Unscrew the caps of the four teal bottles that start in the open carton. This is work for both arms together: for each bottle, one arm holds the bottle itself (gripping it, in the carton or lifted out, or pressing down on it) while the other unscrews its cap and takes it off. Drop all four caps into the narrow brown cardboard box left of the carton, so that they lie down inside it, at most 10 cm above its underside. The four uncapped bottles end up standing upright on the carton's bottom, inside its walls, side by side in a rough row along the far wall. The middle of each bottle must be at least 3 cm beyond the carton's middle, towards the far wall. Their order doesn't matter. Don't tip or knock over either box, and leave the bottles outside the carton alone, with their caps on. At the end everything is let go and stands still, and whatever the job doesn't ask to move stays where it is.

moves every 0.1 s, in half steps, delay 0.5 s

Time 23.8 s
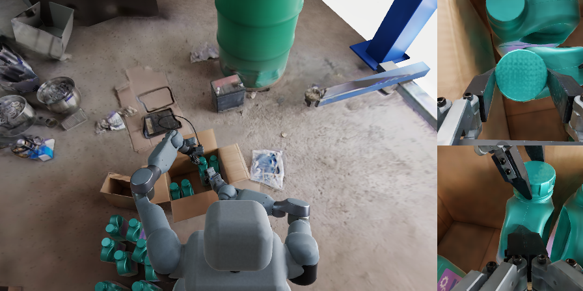C559 R468854417454553572585501553000e581788328 L464853431542591504509500400048e412751347

R506522492
R506522492
R506522492 L502500498500494500490
R506522492 L502500498500486500490
R507520490 L502500498498470500490
R507522490 L502500498498456500490
R507522490 L502500498500448500490
R507522490 L502500496502444500490
R507522490 L502500496502442500490
R507522488 L504500494500442498490
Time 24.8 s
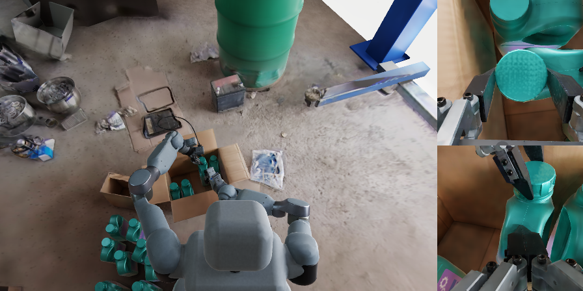C559 R468854417454553572585501553000e581788328 L464853432540591508521500402048e408752344

R505522488496498496500 L502500494500442498490
R507522488496498496500 L492504494498442504490
R507522488 L492502492498440506490e500482508
R507524488 L494502492500440504490
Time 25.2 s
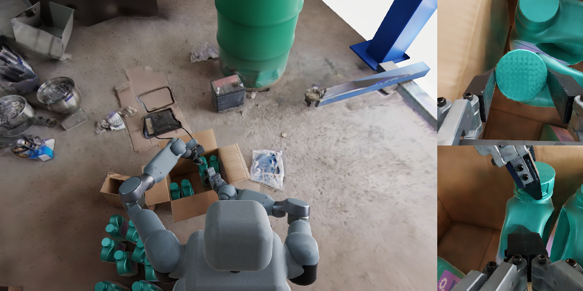C559 R468854417455553572585501553000e581788328 L464853432533591525559501419048e401753338

R509522490 L500500494500442500490
R509522490 L502500496500442498490
R508522492 L502498498500442500490e529520512
R508522492 L502498496498442500490e535516518
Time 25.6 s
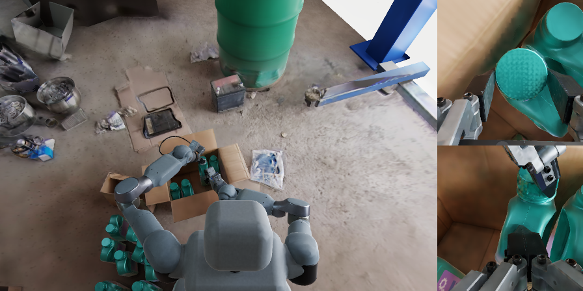C559 R468854417454553571584501554000e581788328 L463852432520591537588500453048e399753337

R510522493 L502490498498452500490
R510522495 L504482500500456498490
R510520495 L504466500500470498490
R512520495 L504454500500486498490
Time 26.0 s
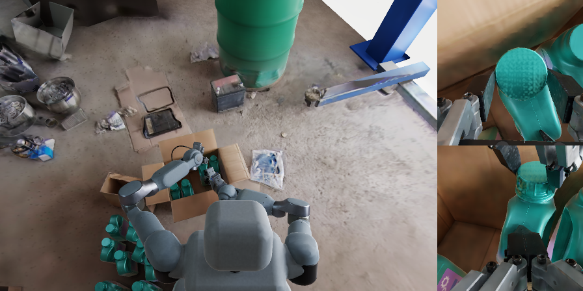C559 R468854417454553571584501554000e581788328 L463853432501591542600500496048e402758337

R512520495 L502454504
R512520495 L499456510
R512520495 L496474508
R512520495 L498486506
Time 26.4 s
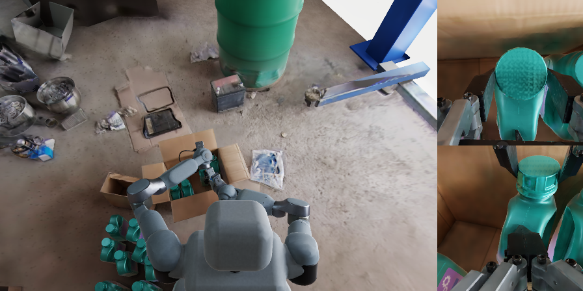C559 R467854416453553571584501554000e581788328 L463849430488591539596501528048e408760340

R512520495 L498492506
R512520495 L496492506
R512520495 L496492506
R512522495 L496492506
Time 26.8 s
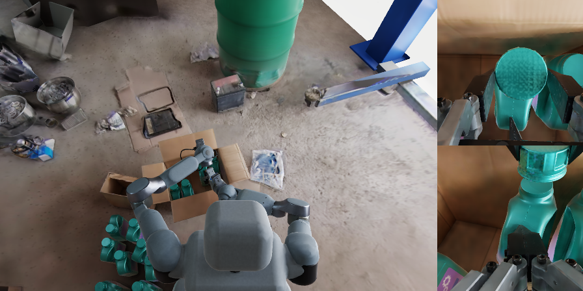C559 R467854416453553571584501554000e581788328 L464843430488591539596501529048e408759341

R512522495 L496494504
R512520495 L498496502
R512520495
R512520495
R512522495
R512522495
